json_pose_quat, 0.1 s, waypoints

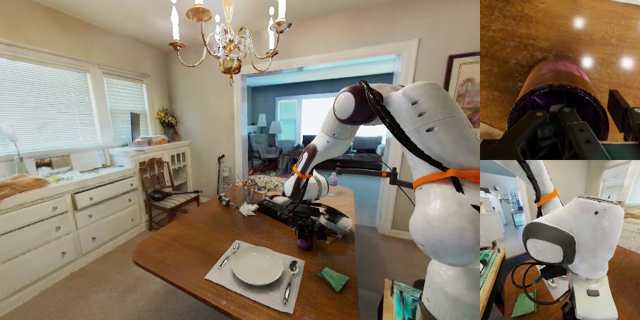R 443 -337 75, -1 1 -100, 95 31 0, 37. Camera 147 516 627, 60 -77 -21, -79 -61 -1
{"arm": {"position": [0.443, -0.337, 0.075], "rotation": [0.005, -0.588, -0.809, -0.002], "gripper": 0.037}}

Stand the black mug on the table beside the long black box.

{"arm": {"position": [0.450, -0.343, 0.128], "rotation": [-0.002, -0.593, -0.805, -0.002], "gripper": 0.036}}
